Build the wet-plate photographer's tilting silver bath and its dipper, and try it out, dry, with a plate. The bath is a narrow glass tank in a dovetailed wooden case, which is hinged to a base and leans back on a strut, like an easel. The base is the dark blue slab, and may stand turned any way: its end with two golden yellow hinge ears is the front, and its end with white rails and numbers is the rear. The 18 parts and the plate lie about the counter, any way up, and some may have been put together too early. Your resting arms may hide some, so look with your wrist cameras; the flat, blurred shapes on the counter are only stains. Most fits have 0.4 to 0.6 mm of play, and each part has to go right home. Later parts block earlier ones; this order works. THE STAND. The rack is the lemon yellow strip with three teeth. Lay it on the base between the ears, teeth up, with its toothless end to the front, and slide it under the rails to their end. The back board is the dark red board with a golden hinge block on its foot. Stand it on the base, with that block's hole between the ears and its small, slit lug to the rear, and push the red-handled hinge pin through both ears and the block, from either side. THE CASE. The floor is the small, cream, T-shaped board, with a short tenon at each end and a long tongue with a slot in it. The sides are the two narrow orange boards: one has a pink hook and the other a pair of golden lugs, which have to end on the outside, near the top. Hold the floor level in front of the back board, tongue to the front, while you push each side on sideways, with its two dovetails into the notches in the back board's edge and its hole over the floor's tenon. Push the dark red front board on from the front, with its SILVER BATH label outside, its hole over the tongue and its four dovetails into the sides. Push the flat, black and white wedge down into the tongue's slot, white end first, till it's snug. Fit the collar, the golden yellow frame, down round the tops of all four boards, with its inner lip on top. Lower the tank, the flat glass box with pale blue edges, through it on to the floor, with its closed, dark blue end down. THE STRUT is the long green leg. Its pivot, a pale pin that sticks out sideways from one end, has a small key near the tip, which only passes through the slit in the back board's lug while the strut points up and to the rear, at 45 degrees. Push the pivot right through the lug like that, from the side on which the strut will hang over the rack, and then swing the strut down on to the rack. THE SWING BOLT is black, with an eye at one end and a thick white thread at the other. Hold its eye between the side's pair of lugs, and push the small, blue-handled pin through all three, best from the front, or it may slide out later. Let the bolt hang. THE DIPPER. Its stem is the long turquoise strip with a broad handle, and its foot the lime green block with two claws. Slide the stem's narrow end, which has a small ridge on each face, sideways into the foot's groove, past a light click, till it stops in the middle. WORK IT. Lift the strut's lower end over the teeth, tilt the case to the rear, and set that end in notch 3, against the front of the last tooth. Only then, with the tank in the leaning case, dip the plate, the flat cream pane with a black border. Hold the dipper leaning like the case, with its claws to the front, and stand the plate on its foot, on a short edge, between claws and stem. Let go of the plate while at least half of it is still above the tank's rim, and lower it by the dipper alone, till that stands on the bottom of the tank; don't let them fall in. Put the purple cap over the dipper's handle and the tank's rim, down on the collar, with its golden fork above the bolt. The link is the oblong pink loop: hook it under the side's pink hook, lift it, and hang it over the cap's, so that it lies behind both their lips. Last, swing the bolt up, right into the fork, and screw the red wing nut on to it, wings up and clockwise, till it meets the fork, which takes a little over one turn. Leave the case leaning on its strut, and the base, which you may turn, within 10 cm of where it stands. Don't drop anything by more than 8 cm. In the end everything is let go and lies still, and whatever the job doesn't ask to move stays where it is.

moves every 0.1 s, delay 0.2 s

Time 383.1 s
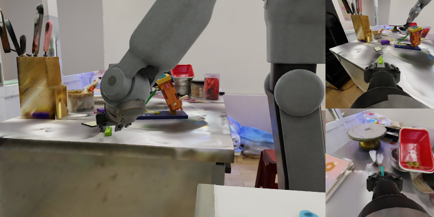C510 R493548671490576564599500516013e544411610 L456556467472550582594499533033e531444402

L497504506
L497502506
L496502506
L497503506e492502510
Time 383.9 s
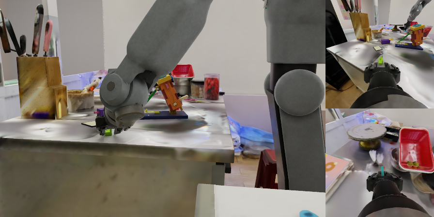C510 R493548671490576564599500516013e544411610 L455559469472550582594499533022e528445405

L499500502500500501482
L500500502501500500482
L500500501500500500482
hold
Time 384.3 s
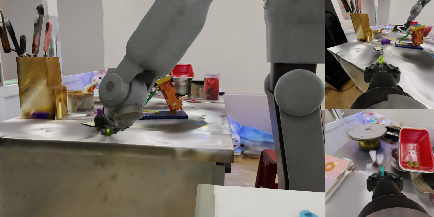C510 R493548671490576564599500516013e544411610 L455559469472550582594499533019e528445405

hold
hold
hold
R500497492496504506490 L500493500
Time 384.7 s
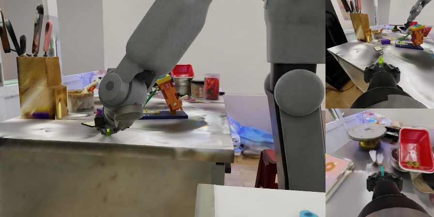C510 R493548671490576564599500516013e545410611 L455558470471550582594500533019e528444405

R499493483492509511490 L500486500
R499488475490510513490 L499473500
R497486470490510513490 L501466500
R499492480494506508490 L500476501
R499492482495505506490e505488499 L505479507500502497490
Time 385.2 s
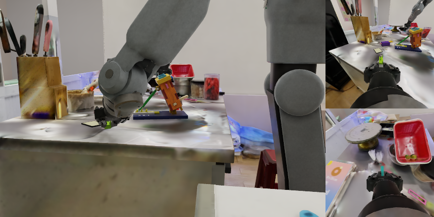C510 R493543662484581557598519500013e550405616 L454548469471550582594500533019e531438402

R500491477493507507490e507485498 L511474510499504495490
R497486476494506508490 L507465511500504496490
R498486472493507508490 L512468513500504495490
R499486469492507508490 L514469513499504496490
